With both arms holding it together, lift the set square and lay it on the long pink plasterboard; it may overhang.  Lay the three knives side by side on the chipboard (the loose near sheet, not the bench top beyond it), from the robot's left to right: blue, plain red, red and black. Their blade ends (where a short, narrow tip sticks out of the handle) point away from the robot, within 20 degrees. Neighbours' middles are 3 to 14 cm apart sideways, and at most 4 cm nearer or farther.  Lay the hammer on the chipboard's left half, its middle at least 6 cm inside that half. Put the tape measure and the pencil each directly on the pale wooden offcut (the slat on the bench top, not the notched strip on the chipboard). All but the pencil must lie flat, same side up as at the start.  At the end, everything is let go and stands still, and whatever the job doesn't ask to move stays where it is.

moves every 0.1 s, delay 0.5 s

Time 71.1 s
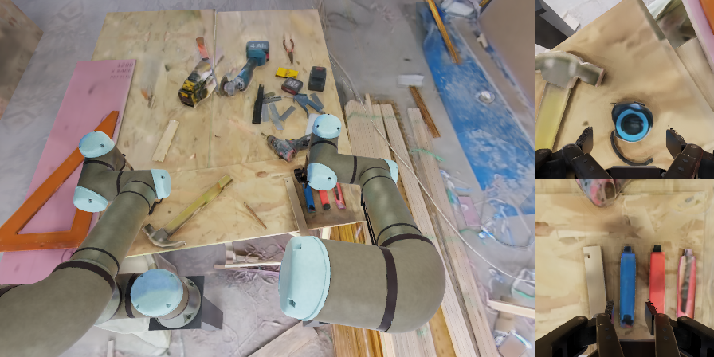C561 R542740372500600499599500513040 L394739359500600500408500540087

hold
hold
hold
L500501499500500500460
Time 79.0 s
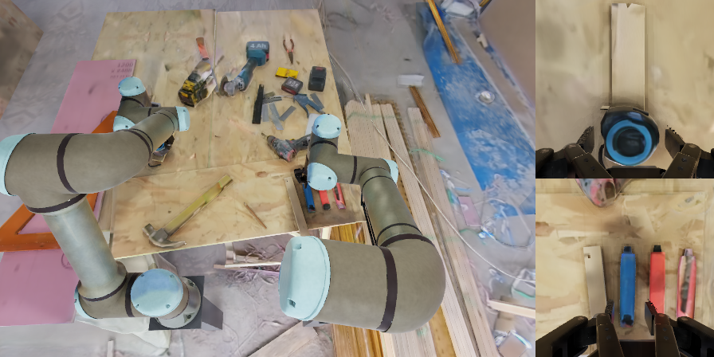C561 R542740372500600499599500513040 L393753423499600497598500480085

L509488495501451500464
L500500500500440499479
L500500500500440500488
L499500500500462500500
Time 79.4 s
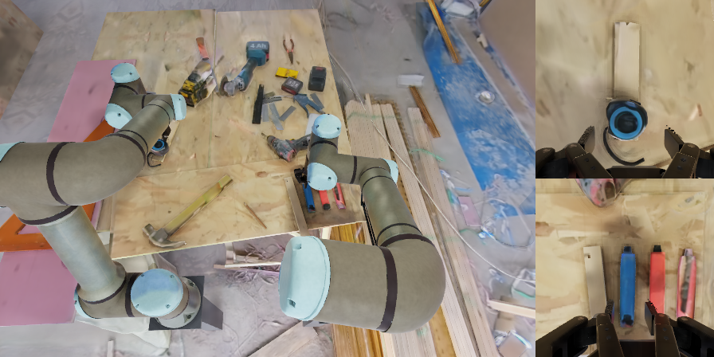C561 R542740372500600499599500513040 L395739422499600498599501486075

L499499500500484500500
hold
hold
hold
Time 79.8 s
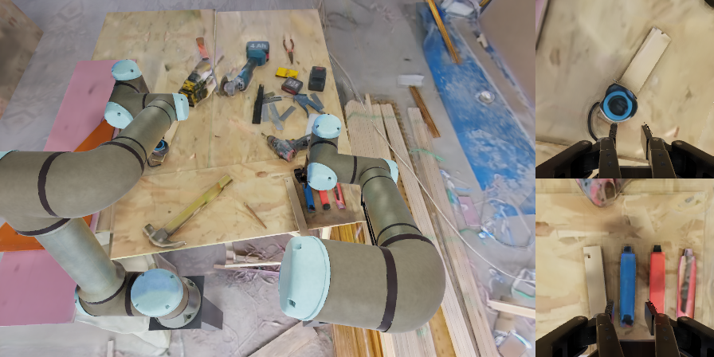C561 R542740372500600499599500513040 L399734420500600500589500545031

hold
L506500500
L525500498
L553501493
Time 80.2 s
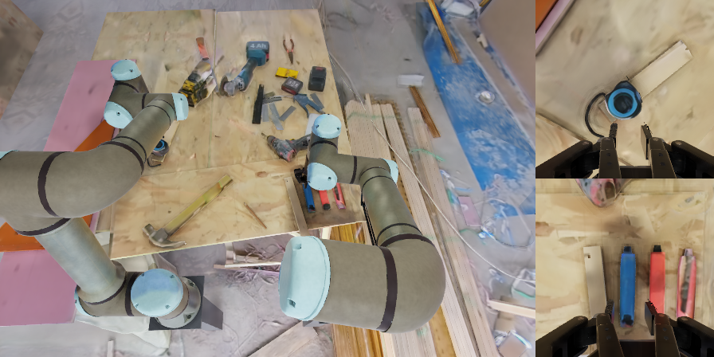C561 R542740372500600499599500513040 L399734420500600499576500564031

L579502485
L597504476
L608505464
L613507451
L611509439
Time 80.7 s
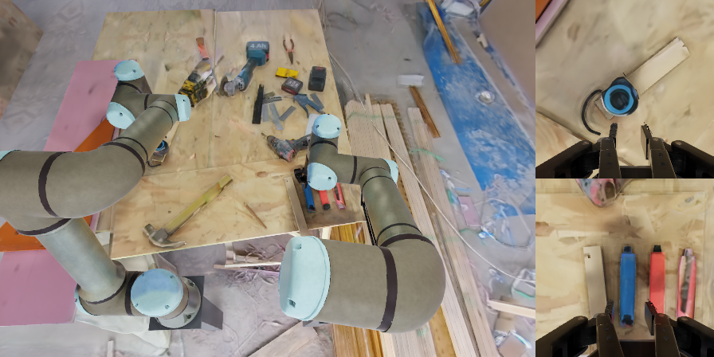C561 R542740372500600499599500513040 L404735419500600499576500565031

L603511429
L591512422
L577513419
L562513421
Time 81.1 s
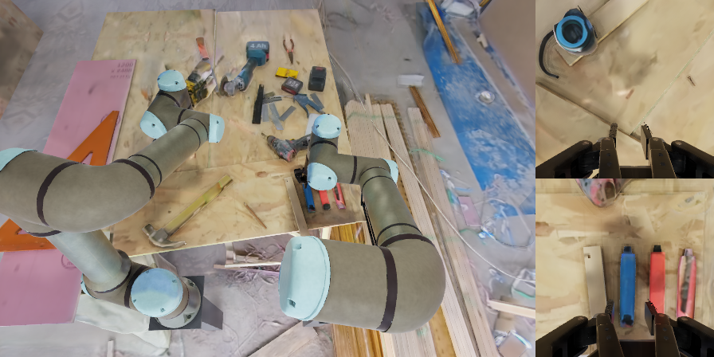C561 R542740372500600499599500513040 L438736408500600499576500565031

L546512429
L533511439
L521509454
L512506471
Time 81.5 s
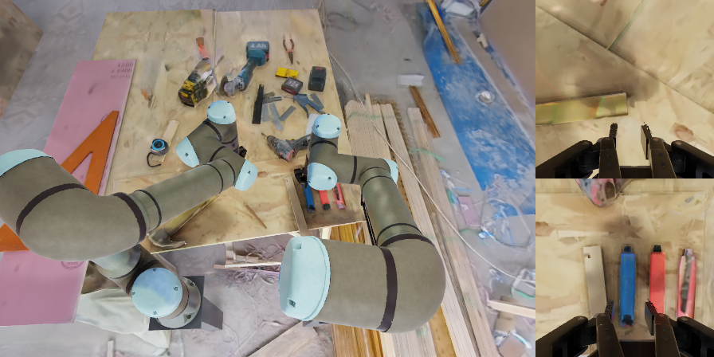C561 R542740372500600499599500513040 L474740381500600500576500565031

L505502487
L501500497
hold
hold
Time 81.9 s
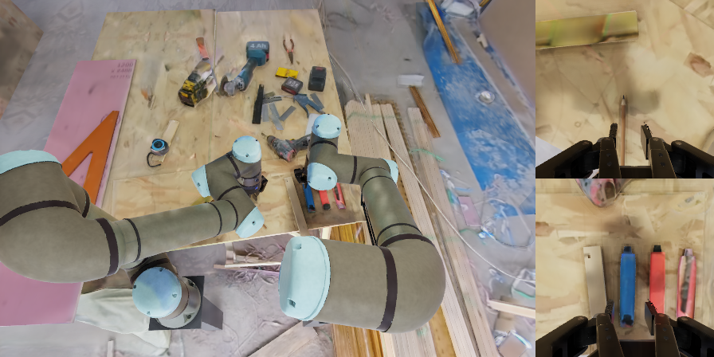C561 R542740372500600499599500513040 L489745356500600500576500565031

hold
L500513501
L500537502500501500500
L499547503
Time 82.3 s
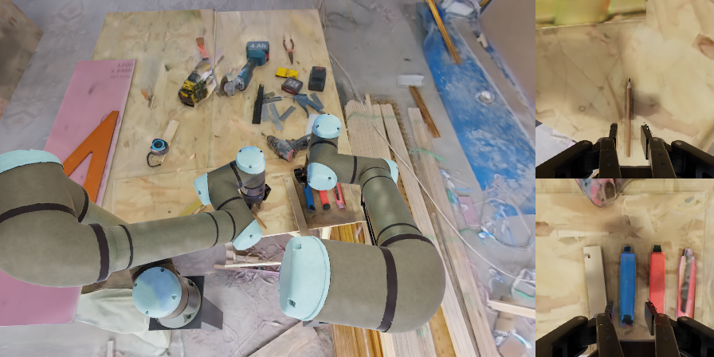C561 R542740372500600499599500513040 L491746351500600500576500565031

L498532501
L499510501
hold
hold
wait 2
